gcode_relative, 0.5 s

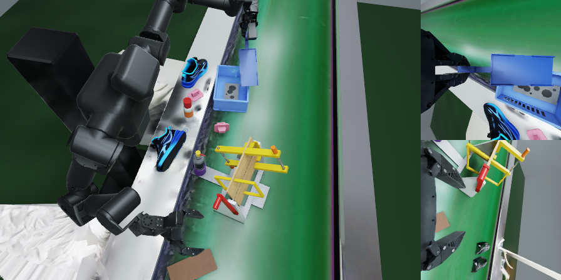R 379 -343 225, 80 20 -57, 26 -97 2, 108. L 341 743 282, -7 39 -92, -96 -28 -5, 18. Camera 441 -513 1197, -13 50 -86, 97 24 -1

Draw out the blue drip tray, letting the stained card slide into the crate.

T1 G91 G1 X0.2 Y-0.6 Z0.1 A0.1 B-0.1 C0.0 S108.0
T2 G91 G1 X29.9 Y-46.1 Z-13.7 A-3.2 B-1.8 C4.4 S0.0
